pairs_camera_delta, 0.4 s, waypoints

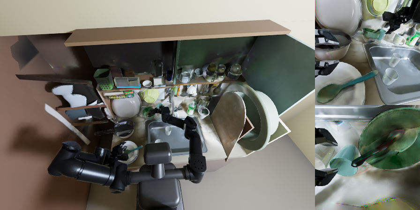R 39 49 1375, -8 -2 100, -12 -99 -3, 51. L -290 353 1071, 35 -24 91, 11 97 22, 35. Camera 1343, -1 -63 -78

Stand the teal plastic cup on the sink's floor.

R: position x=-6 y=+1 z=+41 rotation rx=+0.4 ry=-0.5 rz=-0.3 grip=+1 | L: position x=+0 y=+0 z=+0 rotation rx=+0.0 ry=+0.1 rz=+0.0 grip=-1
